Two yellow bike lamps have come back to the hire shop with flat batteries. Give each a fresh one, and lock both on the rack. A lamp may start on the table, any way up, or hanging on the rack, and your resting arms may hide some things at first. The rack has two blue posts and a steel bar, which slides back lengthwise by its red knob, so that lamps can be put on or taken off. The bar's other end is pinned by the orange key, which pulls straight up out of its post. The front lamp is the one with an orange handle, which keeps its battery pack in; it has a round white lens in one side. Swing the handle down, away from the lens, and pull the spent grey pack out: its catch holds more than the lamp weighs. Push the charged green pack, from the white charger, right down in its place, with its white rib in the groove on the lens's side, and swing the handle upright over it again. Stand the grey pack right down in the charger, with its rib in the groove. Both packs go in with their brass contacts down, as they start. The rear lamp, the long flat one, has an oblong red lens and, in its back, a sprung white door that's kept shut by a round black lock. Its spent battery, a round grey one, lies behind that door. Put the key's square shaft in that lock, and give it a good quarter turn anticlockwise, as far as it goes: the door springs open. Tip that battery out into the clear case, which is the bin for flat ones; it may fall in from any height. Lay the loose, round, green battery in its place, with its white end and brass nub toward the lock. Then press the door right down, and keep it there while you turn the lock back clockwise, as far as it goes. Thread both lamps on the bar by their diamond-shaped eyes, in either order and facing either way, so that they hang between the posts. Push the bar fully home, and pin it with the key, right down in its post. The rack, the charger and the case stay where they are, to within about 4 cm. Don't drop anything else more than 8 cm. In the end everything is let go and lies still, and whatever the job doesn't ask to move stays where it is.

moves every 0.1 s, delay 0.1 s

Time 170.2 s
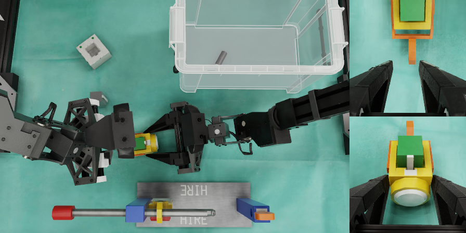C579 R487661266407535488487501599042 L466653264529596505514500401027

L506496496499501496500
L506494497499501497500
L506494497499501497500
L507493497499501497500
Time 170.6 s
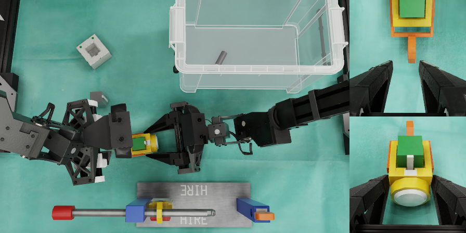C579 R487661266407535488487501599042 L465654264529596504515500401027

L507493498499501497500
L506493498
L506494498
L505496499
L504496499
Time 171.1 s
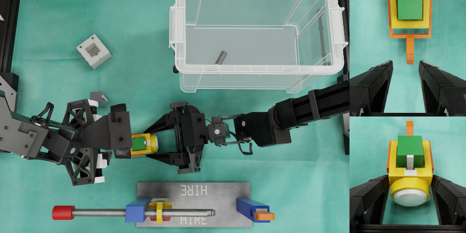C579 R487661266407535488487501599042 L466653264531595503514499401027

L503497499
hold
hold
hold
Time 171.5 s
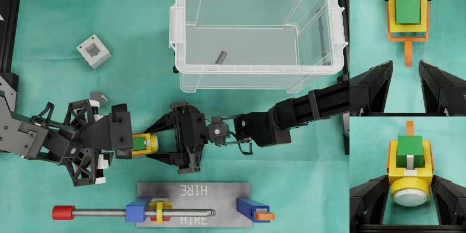C579 R487661266407535488487501599042 L467652263532595503514498401027

hold
L500510500
L501519500
L500526501501500500500
L497528501
L495521501
